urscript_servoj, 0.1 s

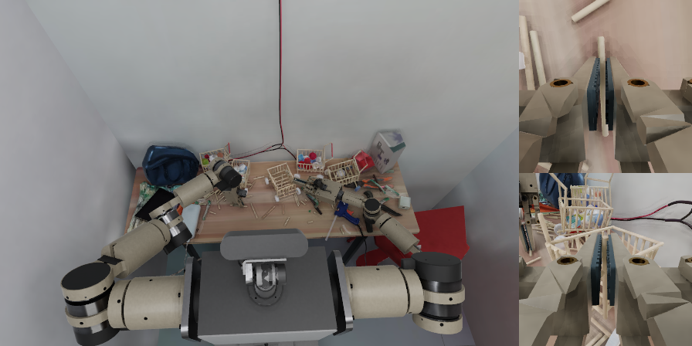R joints 124 -72 42 65 -65 27 -88, 504 -157 134, 52 82 -24, 85 -52 7, 4. L joints -140 -115 147 -35 -39 76 50, 465 83 18, -4 -21 -98, -98 18 0, 3. Camera -147 7 1267, 52 -1 -85, -4 -100 -2
servoj([2.1699, -1.2575, 0.7364, 1.1273, -1.1430, 0.4647, -1.5287]) # right
rq_move(243) # right
servoj([-2.4393, -2.0135, 2.5737, -0.6030, -0.6888, 1.3198, 0.8716]) # left
rq_move(244) # left

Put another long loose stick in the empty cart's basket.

rq_move(249) # right
servoj([-2.4055, -1.9473, 2.5491, -0.7181, -0.7157, 1.3269, 0.8827]) # left
rq_move(255) # left
